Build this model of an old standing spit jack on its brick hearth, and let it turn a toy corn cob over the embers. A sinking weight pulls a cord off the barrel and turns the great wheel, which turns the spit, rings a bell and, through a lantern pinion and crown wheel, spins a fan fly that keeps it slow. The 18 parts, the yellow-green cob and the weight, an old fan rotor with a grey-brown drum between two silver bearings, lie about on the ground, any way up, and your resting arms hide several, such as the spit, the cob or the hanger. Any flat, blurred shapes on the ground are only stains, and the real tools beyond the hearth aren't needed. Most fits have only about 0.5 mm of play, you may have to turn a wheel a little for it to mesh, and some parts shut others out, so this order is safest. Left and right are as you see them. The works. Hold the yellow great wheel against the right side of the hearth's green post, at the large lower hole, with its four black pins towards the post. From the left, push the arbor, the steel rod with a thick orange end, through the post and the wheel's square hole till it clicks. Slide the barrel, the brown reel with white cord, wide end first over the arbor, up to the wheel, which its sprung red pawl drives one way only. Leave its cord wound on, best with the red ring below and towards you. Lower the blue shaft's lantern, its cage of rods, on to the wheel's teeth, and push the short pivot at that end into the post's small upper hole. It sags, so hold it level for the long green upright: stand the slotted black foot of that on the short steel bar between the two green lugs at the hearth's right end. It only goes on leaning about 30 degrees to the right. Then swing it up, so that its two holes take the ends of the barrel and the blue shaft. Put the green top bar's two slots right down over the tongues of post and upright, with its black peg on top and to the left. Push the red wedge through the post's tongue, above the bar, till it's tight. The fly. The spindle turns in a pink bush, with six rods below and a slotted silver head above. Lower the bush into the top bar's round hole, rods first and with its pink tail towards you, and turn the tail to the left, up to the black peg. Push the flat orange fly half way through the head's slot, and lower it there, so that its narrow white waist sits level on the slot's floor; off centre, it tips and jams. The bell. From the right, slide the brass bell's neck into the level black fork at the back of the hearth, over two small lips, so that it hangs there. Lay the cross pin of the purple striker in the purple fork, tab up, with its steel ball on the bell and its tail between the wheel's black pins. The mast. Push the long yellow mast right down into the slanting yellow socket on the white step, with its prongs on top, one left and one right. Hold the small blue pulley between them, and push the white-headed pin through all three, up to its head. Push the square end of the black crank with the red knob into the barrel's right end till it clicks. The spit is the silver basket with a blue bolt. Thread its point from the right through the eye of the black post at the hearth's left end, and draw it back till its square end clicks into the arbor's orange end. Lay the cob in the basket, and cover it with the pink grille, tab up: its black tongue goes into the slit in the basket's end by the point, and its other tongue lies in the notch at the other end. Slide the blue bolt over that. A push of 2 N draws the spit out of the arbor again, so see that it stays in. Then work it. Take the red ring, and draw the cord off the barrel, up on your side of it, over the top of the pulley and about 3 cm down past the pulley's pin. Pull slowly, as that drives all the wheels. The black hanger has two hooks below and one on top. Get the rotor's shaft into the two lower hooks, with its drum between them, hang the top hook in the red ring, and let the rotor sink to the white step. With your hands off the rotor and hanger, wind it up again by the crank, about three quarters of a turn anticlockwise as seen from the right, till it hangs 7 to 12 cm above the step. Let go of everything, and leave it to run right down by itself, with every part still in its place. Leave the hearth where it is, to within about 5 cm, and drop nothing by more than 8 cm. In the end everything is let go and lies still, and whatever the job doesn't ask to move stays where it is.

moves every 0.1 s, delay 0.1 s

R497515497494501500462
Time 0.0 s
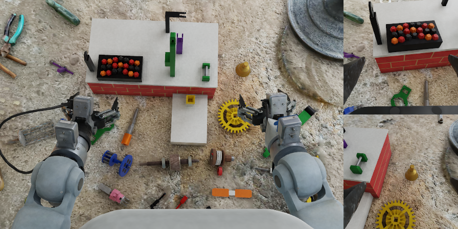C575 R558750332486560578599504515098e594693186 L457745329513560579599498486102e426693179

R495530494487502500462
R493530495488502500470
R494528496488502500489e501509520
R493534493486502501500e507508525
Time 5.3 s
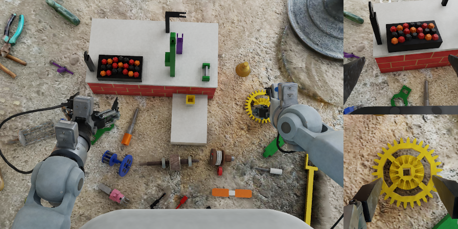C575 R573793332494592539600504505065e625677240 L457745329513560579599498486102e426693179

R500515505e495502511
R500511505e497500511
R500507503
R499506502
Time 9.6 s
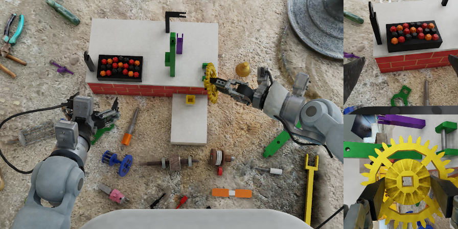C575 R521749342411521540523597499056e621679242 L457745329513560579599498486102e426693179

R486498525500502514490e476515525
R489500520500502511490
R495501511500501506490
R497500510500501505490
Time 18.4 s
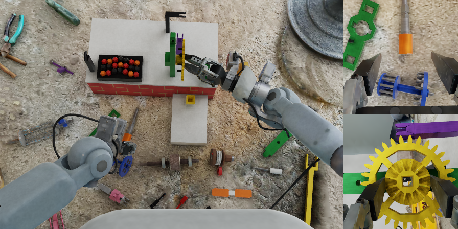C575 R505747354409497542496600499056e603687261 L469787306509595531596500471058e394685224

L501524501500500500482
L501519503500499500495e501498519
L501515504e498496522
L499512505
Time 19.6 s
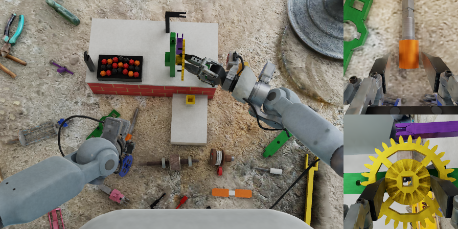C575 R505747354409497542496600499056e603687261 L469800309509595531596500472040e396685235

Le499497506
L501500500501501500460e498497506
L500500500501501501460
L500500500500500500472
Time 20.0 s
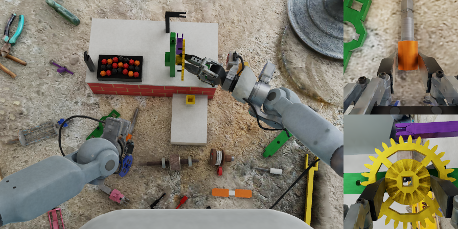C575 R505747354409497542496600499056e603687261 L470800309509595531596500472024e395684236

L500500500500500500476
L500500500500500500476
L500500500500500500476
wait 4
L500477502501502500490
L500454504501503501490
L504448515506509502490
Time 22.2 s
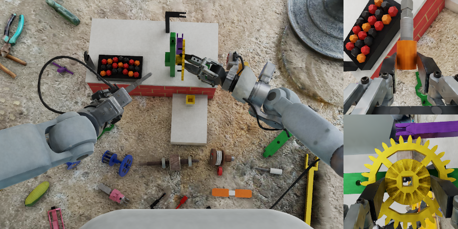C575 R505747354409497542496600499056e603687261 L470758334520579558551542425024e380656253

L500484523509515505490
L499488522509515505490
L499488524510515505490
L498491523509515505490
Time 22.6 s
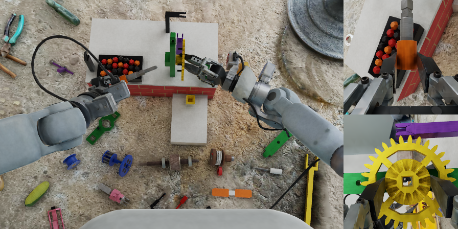C575 R505747354409497542496600499056e603687261 L470754341527574562532554422024e379652255

L499492522509515505490
L497495515505509503490
L497497513504507503490
L500496514506510503490
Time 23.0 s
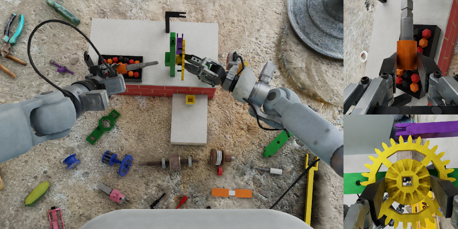C575 R505747354409497542496600499056e603687261 L470752348535569563514563423024e379649257

L500496515506509503490
L499498509503505502490
L500498507503504501490
L501498507503505501490
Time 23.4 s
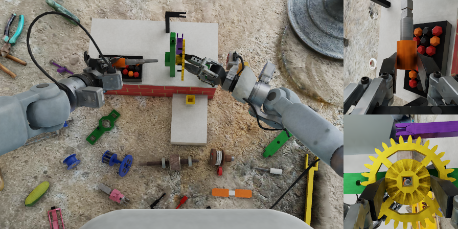C575 R505747354409497542496600499056e603687261 L469751351538567564506567426024e380648258

L500498508503506502490
L501497509504506502490
L500498509504505502490
L500499508503504501490
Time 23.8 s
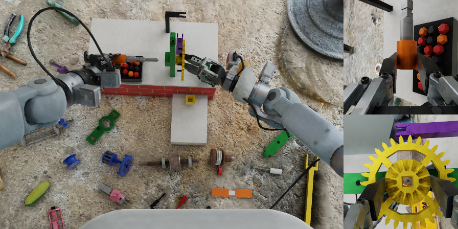C575 R505747354409497542496600499056e603687261 L469751354541565564498570429024e380647259

L500498505
L500498502
hold
hold
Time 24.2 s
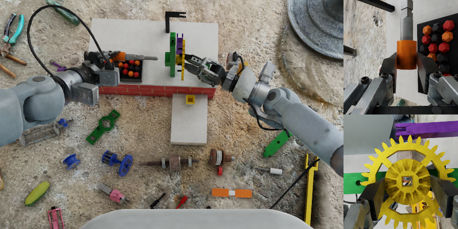C575 R505747354409497542496600499056e603687261 L469751355542565564497571430024e380647260

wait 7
L504500499
L508500497500500499490
L510500497
L510500497500499499490
L509500498
L509500499
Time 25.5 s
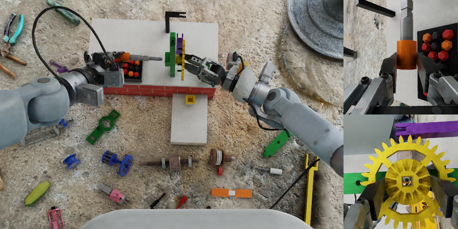C575 R505747354409497542496600499056e603687261 L473750354542564564498571430024e381648261

L508500500
L508500500
L509501499
L509501499
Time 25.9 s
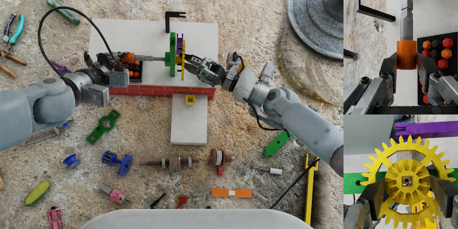C575 R505747354409497542496600499056e603687261 L476750354542564564498571430024e382649262

L508500499
L508500500
L508500500
L508500500
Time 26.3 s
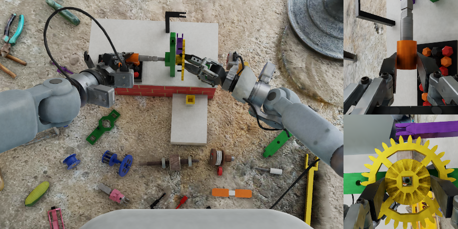C575 R505747354409497542496600499056e603687261 L479751353542564564498571430024e383650263

L508500500
L509500499
L509500499
L508501499
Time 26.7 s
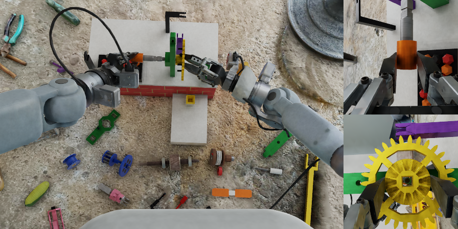C575 R505747354409497542496600499056e603687261 L482750353542564564498571430024e384651265

L508500500
L508500500
L508500499
L509500499
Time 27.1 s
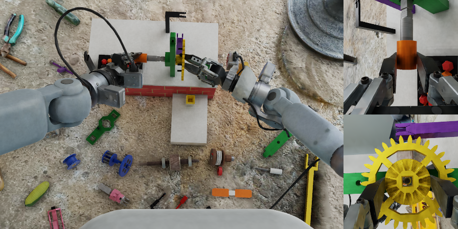C575 R505747354409497542496600499056e603687261 L484751353541564564498571430024e386652266

L512499499
L514499499
L517498499e505509501
L519497498e505509501
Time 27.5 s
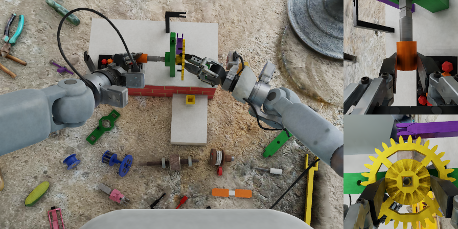C575 R505746354409496542496600499056e603687261 L485752354540565565498571430024e386653266

L521496497
L523496496501502498490
L500500500500500500490
R501502501 L500500500
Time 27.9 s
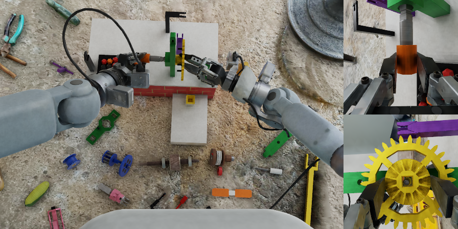C575 R505746353409496541496600499056e603686261 L489751353541564565498571430024e387655267

L496501502
L502501501
hold
hold
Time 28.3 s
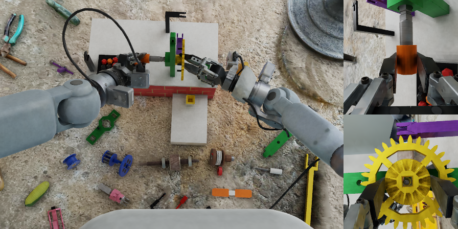C575 R505747354409497541496600499056e603687261 L487752354539565565498571430024e387654267

L500498500501500502490
L498496499501500504490
L498497500
L500498500
hold
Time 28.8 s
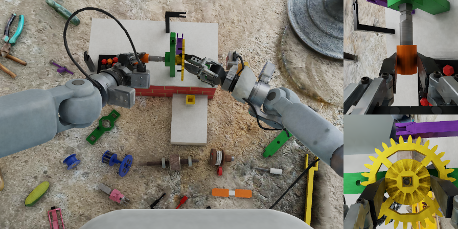C575 R505747354409497542496600499056e603687261 L486751354537566565496571430024e387654267

hold
L503498499
L505498498499499500490
L507498498
L510498499
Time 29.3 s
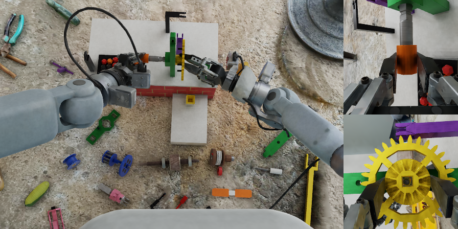C575 R505747354409497542496600499056e603687261 L487751353536567565496571430024e388654267

L511498499
L511498499
L510498499
L510499499
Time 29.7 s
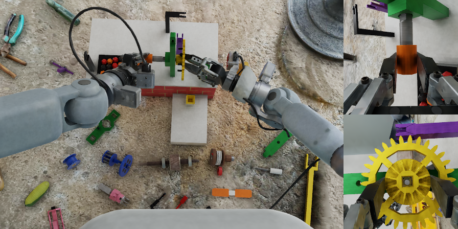C575 R505747354409497542496600499056e603686261 L490751353536567565496571429024e389655269

L511499499
L511499499
L510499499
L509499499
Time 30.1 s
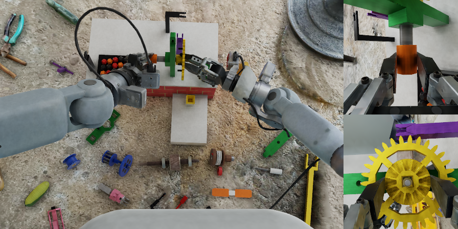C575 R505747354409497542496600500056e603686261 L493751353536567565496571429024e391656270

L510499499
L511499499
L513499499
L515498499
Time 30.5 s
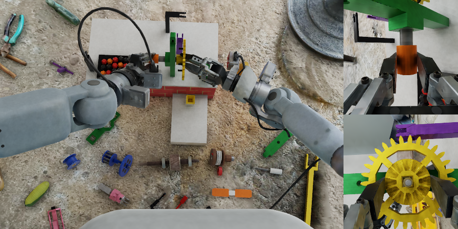C575 R505747354409497542496600499056e603686261 L495751353535567565496571429024e392657271

L515498498
L510499499
L508499499
L506499500
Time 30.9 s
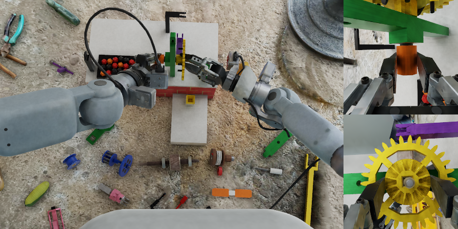C575 R505747354409497542496600499056e603686261 L497751353536567565496571429024e393658272

L504499500
L503499500
L503499500
L503499500
L503499500
L503499500
L502499500
R500501500 L501499500
R500501500500500500514 L501499500500500500514
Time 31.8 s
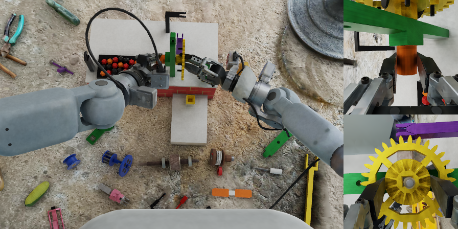C575 R505747354409497542496600499056e603687261 L498751353536567565496571429024e394658272

R500501500500500500507 L501499500500500500512
R500501500500500500505 L501499500500500500510
L497501500
L497502500
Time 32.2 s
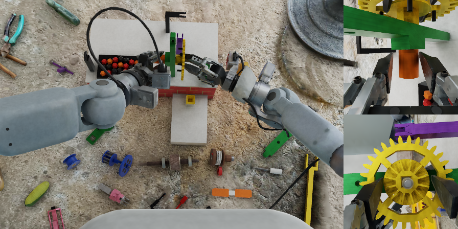C575 R505747354409497542496600499062e603686261 L499750353537566565496571430034e393658272

L497502500
L497502500
L497502500
L497502500
R507500496 L494496494
R514500493 L491490489
R517499491 L493486488
R513497491 L496487489
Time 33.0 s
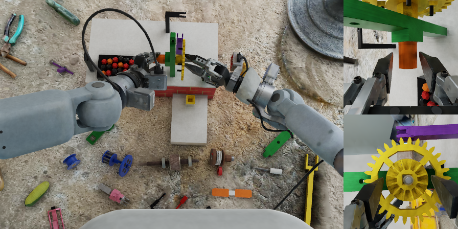C575 R510747352409497542497600500062e606685260 L496746350536567565497571430034e390656270

R508495492e510492500 L497489492
R507496494e508492502 L498491493
R505497496 L498492494
R505496498 L498493495
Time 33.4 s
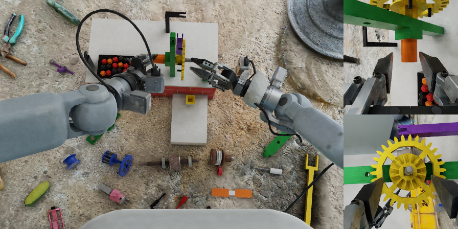C575 R513746350409497542496600499062e609683259 L495743347536567565497571429034e388653268

R505496498 L498494495
R506496497 L498494495
R505497497 L498494496
R503498498 L499497497
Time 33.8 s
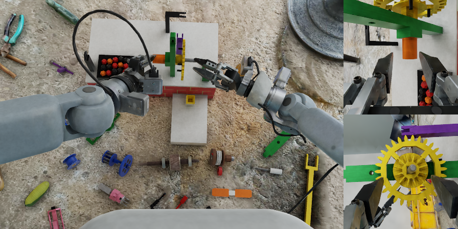C575 R515745349409497542497600500062e611682259 L494741346536567565496571429034e387652267

Re501497503
Re501497504
hold
R500498501
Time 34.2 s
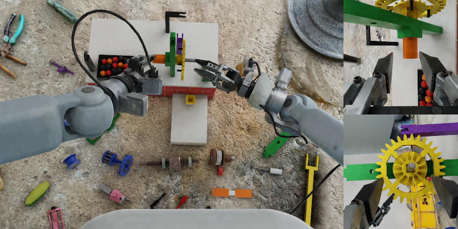C575 R515745349409497542496600499062e611681259 L494740346536567565496571430034e386652267

R500498501
R500498501
hold
hold
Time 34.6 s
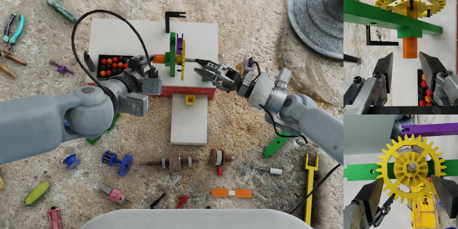C575 R515745349409497542496600499062e611681260 L494740346536567565496571430034e386652267

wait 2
R507507490506495497500
R513515480512491493500
R518524478513490490500
R518523477513490490500
